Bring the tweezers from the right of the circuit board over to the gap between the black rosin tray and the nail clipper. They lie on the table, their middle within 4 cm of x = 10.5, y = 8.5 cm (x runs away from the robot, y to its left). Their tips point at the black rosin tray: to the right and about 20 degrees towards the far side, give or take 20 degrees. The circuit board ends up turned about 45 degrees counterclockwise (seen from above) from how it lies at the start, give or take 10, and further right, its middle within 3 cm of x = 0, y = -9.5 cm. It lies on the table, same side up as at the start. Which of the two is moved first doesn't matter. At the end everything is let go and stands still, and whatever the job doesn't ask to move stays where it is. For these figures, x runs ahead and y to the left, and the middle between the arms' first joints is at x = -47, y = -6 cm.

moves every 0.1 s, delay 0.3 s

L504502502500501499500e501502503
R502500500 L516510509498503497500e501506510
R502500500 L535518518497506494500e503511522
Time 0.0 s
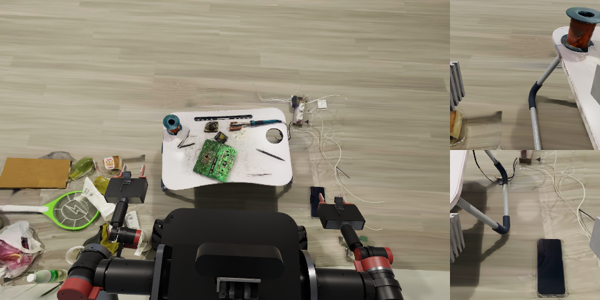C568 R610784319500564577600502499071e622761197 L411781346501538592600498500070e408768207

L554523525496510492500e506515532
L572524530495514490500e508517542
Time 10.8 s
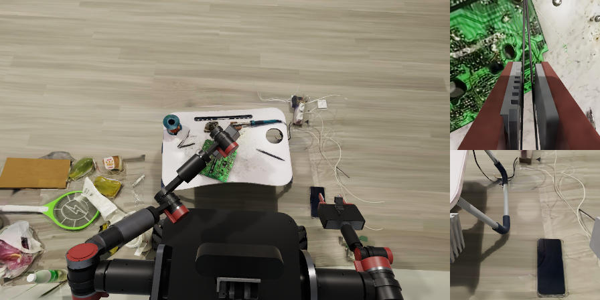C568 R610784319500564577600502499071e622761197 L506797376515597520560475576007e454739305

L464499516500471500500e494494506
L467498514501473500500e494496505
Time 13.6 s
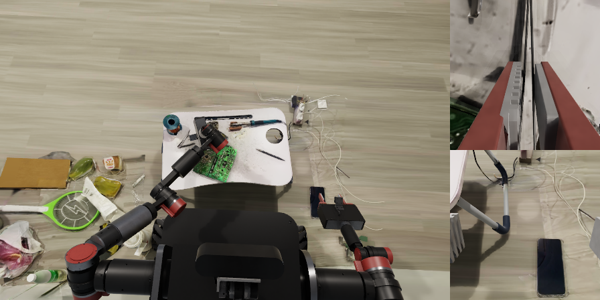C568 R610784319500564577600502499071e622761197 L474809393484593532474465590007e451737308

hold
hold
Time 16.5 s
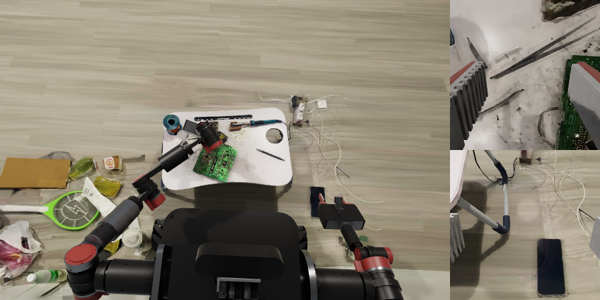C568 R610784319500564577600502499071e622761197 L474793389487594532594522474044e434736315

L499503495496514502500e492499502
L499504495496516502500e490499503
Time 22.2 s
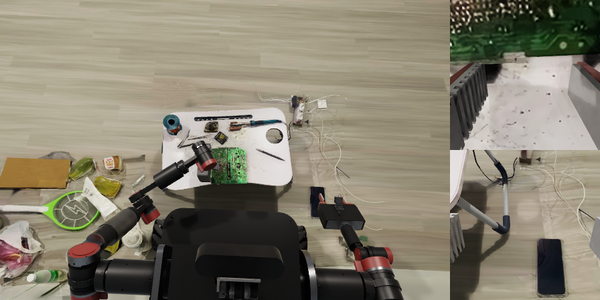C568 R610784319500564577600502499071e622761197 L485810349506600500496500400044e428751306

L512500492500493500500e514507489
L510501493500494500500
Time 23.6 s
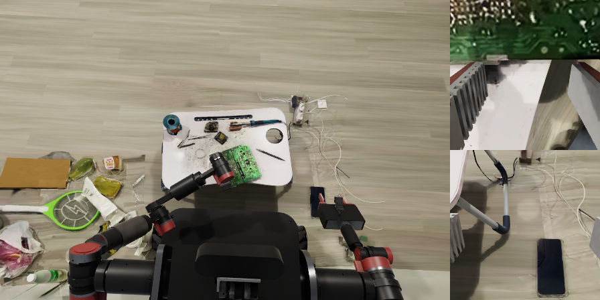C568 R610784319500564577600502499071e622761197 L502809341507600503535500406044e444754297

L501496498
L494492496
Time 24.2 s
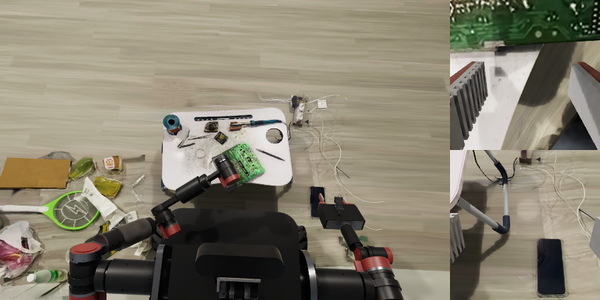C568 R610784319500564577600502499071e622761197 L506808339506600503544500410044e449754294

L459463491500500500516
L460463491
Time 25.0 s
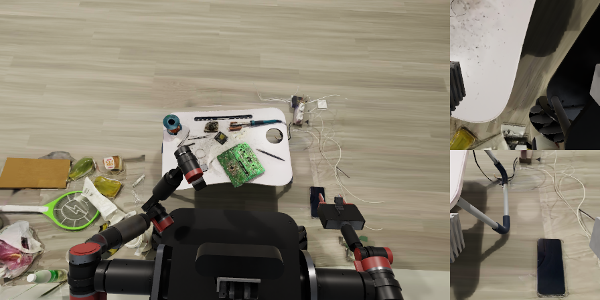C568 R610784319500564577600502499071e622761197 L476775332507600503545500411069e440755299

hold
hold
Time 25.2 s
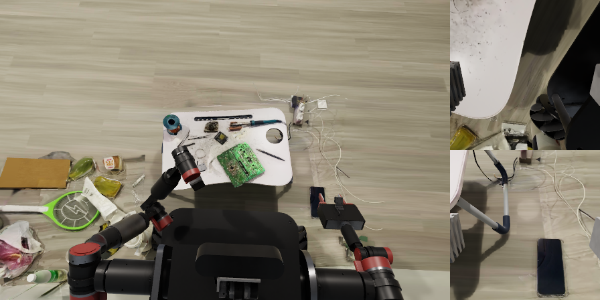C568 R610784319500564577600502499071e622761197 L475775332507600503545500411069e439754299

hold
hold
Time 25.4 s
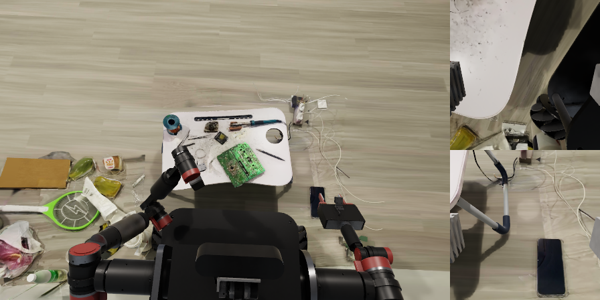C568 R610784319500564577600502499071e622761197 L475775332507600503545500411069e438754300

hold
hold
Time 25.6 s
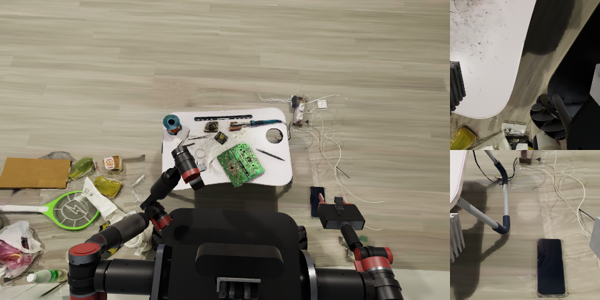C568 R610784319500564577600502499071e622761197 L475775332507600503545500411069e438754300

hold
hold
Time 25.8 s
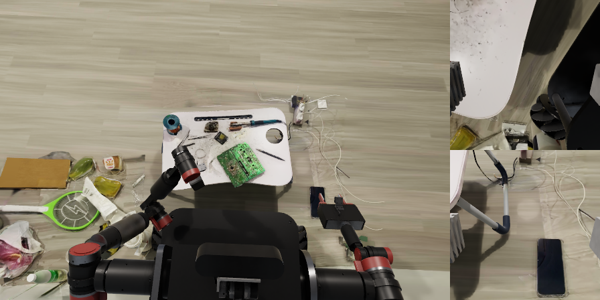C568 R610784319500564577600502499071e622761197 L475775332507600503545500411069e438754300

hold
hold
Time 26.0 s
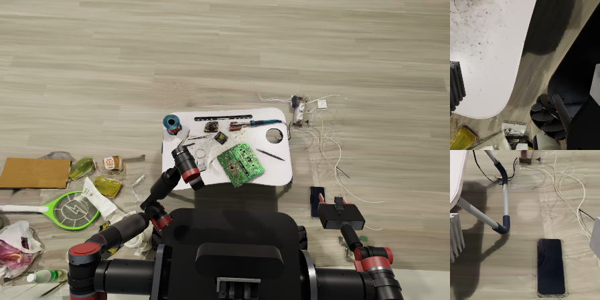C568 R610784319500564577600502499071e622761197 L475775332507600503545500411069e438754300

hold
hold
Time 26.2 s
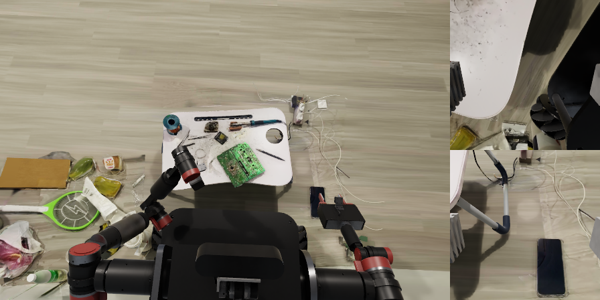C568 R610784319500564577600502499071e622761197 L475775332507600503545500411069e438754300

done
